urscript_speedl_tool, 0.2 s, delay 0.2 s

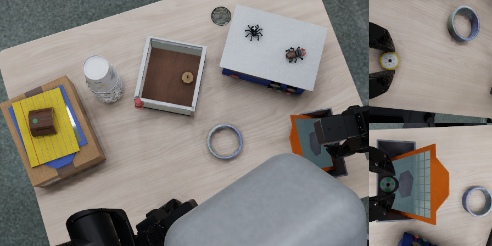R 316 1151 148, -23 97 -5, -19 0 98, 33. L 4 1219 -15, 40 88 26, 55 0 -84, 33. Camera 1233, 0 99 16, 100 0 0

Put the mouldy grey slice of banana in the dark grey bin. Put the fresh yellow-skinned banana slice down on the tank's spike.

speedl(in_tool([-0.009, 0.001, 0.029, 0.00, 0.00, 0.00]), a=5) # right
rq_move(182) # right
speedl(in_tool([0.000, 0.000, 0.000, 0.00, 0.00, 0.00]), a=5) # left
rq_move(183) # left
